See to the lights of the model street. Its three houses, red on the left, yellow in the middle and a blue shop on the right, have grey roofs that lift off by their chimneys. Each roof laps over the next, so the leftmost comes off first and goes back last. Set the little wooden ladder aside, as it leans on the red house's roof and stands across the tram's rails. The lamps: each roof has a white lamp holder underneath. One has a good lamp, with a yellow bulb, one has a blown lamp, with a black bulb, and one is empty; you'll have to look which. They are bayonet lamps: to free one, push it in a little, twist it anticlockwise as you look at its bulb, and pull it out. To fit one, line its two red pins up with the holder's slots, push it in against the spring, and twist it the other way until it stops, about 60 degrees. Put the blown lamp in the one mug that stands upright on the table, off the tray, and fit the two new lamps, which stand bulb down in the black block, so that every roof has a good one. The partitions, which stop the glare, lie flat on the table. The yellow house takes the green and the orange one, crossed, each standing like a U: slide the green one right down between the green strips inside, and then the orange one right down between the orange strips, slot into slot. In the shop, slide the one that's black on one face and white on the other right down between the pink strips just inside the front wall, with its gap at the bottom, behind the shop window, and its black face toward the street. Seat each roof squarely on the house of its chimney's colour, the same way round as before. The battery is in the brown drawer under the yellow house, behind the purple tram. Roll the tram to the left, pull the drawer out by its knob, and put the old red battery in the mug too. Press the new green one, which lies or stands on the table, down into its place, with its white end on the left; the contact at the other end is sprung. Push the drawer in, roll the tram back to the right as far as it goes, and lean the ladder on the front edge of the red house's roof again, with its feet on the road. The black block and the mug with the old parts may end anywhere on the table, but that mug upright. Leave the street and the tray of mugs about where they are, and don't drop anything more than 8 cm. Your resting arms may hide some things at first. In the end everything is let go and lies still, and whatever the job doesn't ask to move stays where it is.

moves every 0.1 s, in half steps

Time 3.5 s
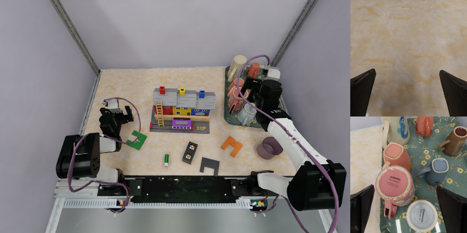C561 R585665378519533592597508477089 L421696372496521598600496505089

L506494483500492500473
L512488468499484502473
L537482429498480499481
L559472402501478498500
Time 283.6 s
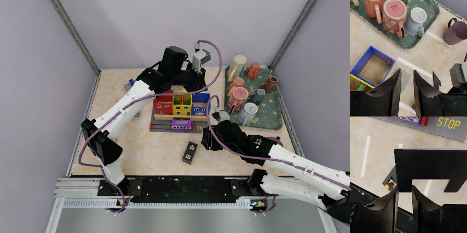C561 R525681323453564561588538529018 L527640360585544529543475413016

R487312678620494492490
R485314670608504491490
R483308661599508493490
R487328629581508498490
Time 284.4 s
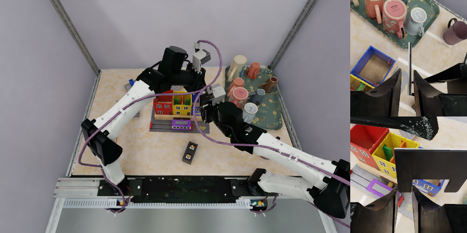C561 R522660352459529587591505542019 L527640360585544529543475413016

R491478502504498507490
R492480500504498507490
R494480500504498507490
R495478503504500507490
R495478503504500507490
R495478503504500507490
R495476503506500508490
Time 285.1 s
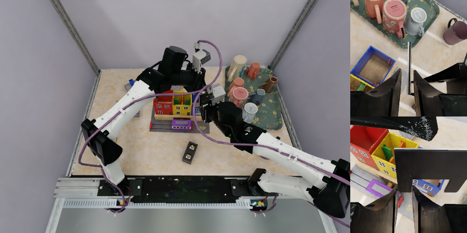C561 R522661352459529587591505541019 L527640360585544529543475413016

R495476505506500508490
R495476505506500508490
R495476505506500508490
R495476505506500508490
R495476505506500508490
R497476505507500506490
R497478503505498505490
R497482503505498505490
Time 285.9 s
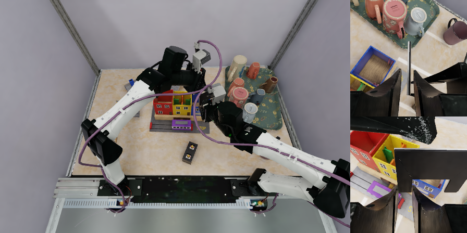C561 R522660353459527587591506541019 L527640360585544529543475413016

R498484501
R498484501
R498486501
R499488502
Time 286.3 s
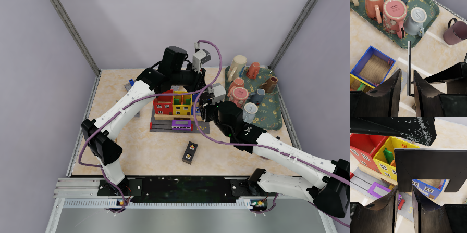C561 R521659353459527587591506541019 L527640360585544529543475413016

R500488500
R500488500
R500488500
R500488500
R500488500
R498490499
R498490499
R498490499
R498492499
R498492499
R499492498
R498492499
R499492498
R500492500
R500492500
R500492500
R499492498
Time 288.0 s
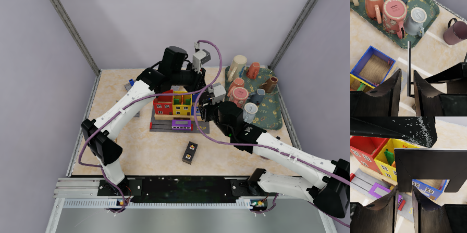C561 R521659353458526587591506542019 L527640360585544529543475413016

R499494498 L522490502505500497514
R500496500500500500490 L544482505510500492514
L557478511511498490510
L559476521511494488500
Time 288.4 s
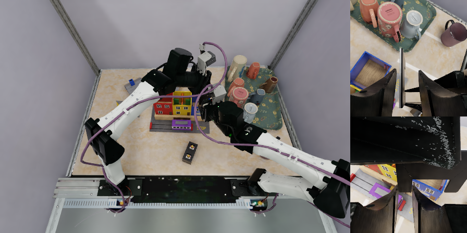C561 R521658353458526587591507542019 L532641359586543528541476412030

L546478528507490489500
L538482528504490491500
L531484523502492492500
L527488517502494494500
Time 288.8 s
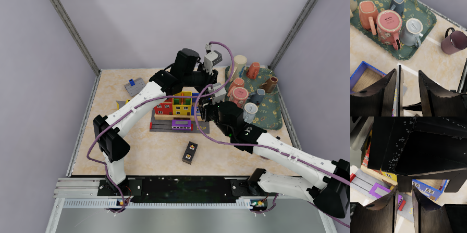C561 R521658353458526587591507542019 L538641361586541530542475413030

L504510516499498502500
L484530514496502509500
L482526514498502508500
L485522509498502508500
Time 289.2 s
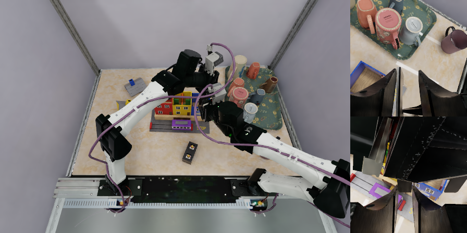C561 R521659353458526587591507542019 L539644361586542529542474413030

L485518509498502506500
L488518507498502506500
L488518507498502506500
L487518509498500506500
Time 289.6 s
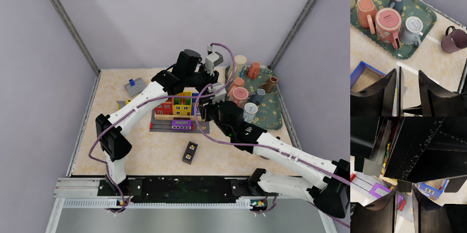C561 R521658353458526587591506542019 L539644361586542528541475413030

L487518509497500505500
L487518509497500505500
L487518509497500505500
L487518509497500505500
L487518509497500505500
L490516508
L495512505
L498508499
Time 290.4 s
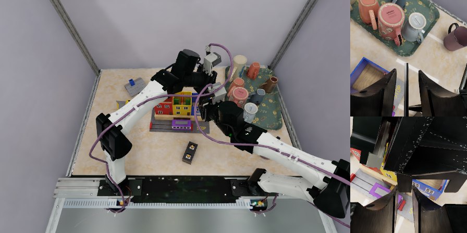C561 R521658353458526587591506542019 L537646363585545528542474413030

hold
L501496498
L501496498
hold
L501496498
hold
L501496498
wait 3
L501496498502502501470
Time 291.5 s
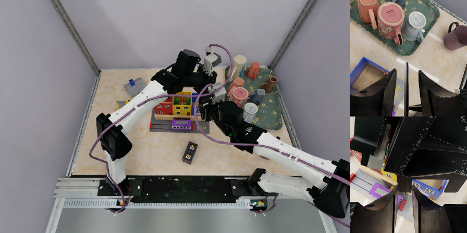C561 R521658353458526587591506542019 L537646363585545528542474413024

L501496498502500501470
L500496500500500500482
L501496498
L501496498
L501496498
L501496498
L500496500
L500496500
L500496500
L501496498
L500496500
L500496500
L500496500
hold
L501496498
L500496500
L501496498
L500496500
R500500500500500500515
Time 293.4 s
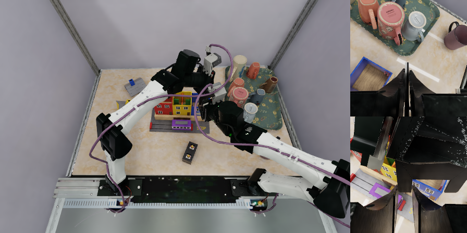C561 R521658353458526587591506542019 L537646363585545528542474413005

R500500500500500500515 L500496500
R500500500500500500514 L501496498
L502492501
L503490503
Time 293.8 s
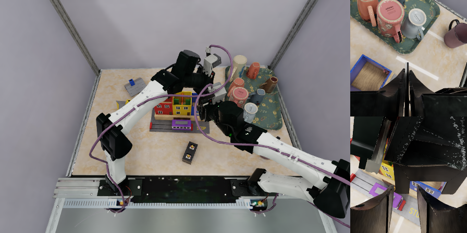C561 R521658353458526587591506542032 L537647362584546527542474413005

L503488503
L505488503
L505488503
R502502501 L505488503505500495496
R512492487500502500500 L505488503505500495496
R523482475501504502500 L505488503
R534480449502502499500 L506486502505504495496
R545480429501500496500 L508484500508506494496
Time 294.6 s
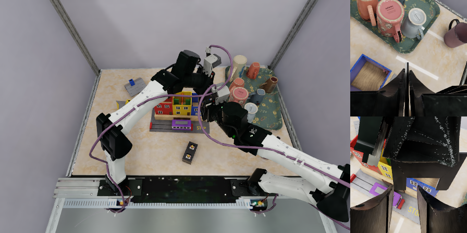C561 R524654350458523588591507541032 L537647362584546527542474413005

R523506411502474476500 L512480503525522490496
R504542406502454453500 L516476508541536486496
R481592423499440434500 L507496512558558484496
R461628434496430420500 L495518517566572486496
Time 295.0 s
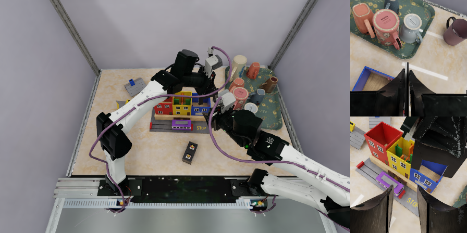C561 R525649339449522583585498553032 L538646362589540520529483406005

R465630445496434427500 L482540522563572487496
R470618447498438435500 L479548524559566488496
R483592452498450452500 L489560518537546493496
R488570460499462465500 L498566514516528500496
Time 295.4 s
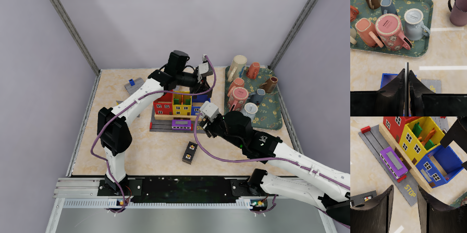C561 R520661334437539567562475574032 L534654367594534502500507400005

R493560471496474474500 L506554508504514501496
R496554476495480480500 L507542504498508501496
R504548485493492486500 L501532496495504503496
R510544492490504489500 L494528490491504504496
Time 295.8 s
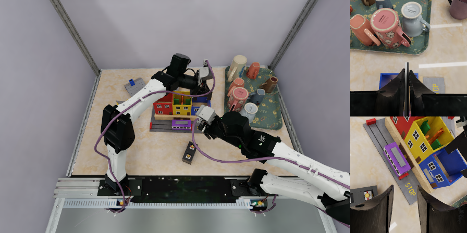C561 R519663332435542563556471578032 L534659368593536499496507400005

R512542493492504492500 L494524490493504504496
R510540492492504492500 L494524490493504504496
R508538492492502492500 L494522492493502504496
R509538490492502492500 L496520493493502502496
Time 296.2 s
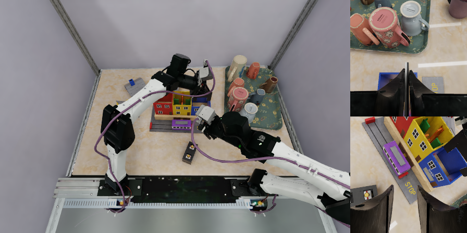C561 R520664333436543563557471577032 L534659368593536499496506400005

R507538489492502492500 L496520493493502502496
R507536489493502494500 L496520493493502502496
R506536491493500494500 L496520493493502502496
R506536491493500494500 L496520493493502502496
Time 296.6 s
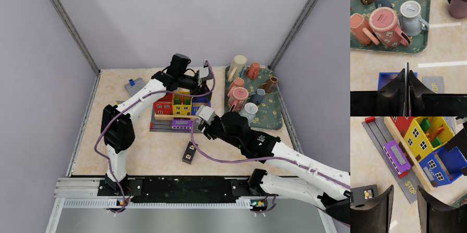C561 R520664332436543563557471577032 L534659368593536499496506400005

R506536491493500494500 L496520493493502502496
R506536491493500494500 L497516495495502503496
R506534491493500494500 L497510497
R506536491493500494500 L498506499
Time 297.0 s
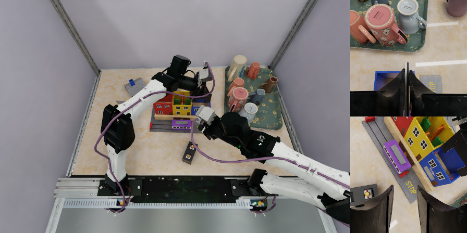C561 R520665332436544563557471577032 L534661367593537497495504400005

R506532491493500494500 L498504499
R506526493495500495500 L498504501
R506526493495500495500 L498504501
R506526493495500495500 L498504501
R506526493495500495500 L498504501
R506526493495500495500 L498504501
R506526493495500495500 L498504501
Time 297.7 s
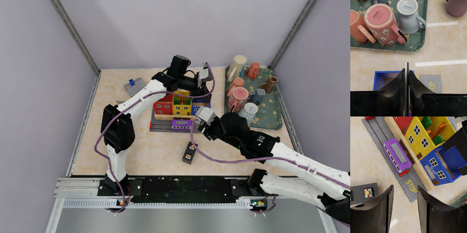C561 R520666332437545563557472577032 L534661367593537497495504400005

R506522493495500495500 L498504501
R503514495 L498504501
R501506498 L499504502
hold
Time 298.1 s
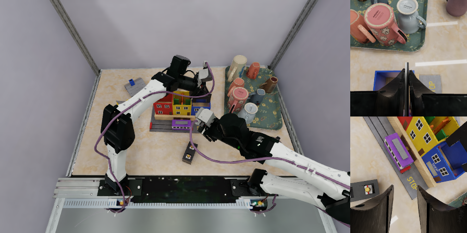C561 R521668332437547562556472578032 L534661367593537497495504400005

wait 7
L500496500
L504496501
L508496502
L508496502
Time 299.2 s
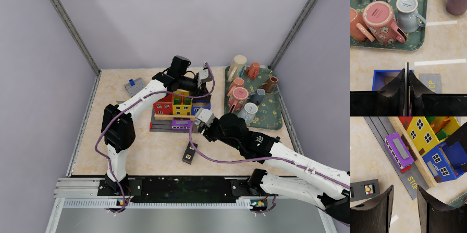C561 R521668331437547562556472578032 L534663367593538497495503400005

L506494502
L506488502
L504484501
L504484501
L504484501
L504484501
L504484501
L504484501
L504484501
L504486501
L504486501
L504486501
L504486501
L504486501
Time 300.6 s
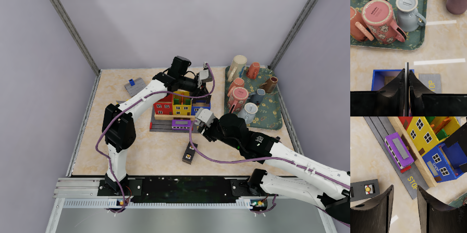C561 R521668331438547562556472578032 L534664367592538496495502400005

L504486501
L504488501
L504492499
L502496499
